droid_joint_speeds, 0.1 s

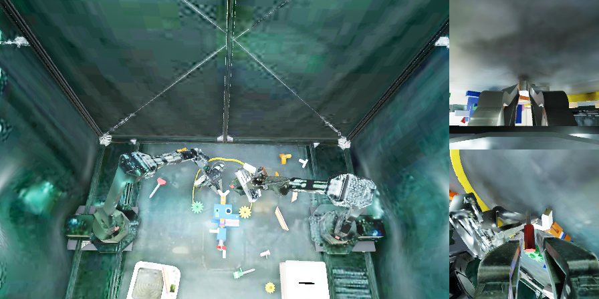R joints -24 9 34 27 7 91, 170 -37 76, 20 60 -77, -70 -46 -54, 11. L joints 41 36 6 -60 66 125, 166 23 18, -62 -50 -60, 64 -77 -1, 10. Camera -226 20 1231, 44 -2 -90, 1 -100 2

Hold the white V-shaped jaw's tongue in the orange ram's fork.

[-0.03, -0.02, -0.16, 0.42, 0.36, 0.22, 1.00, 0.00, 0.00, 0.00, 0.00, 0.00, 0.00, 1.00]
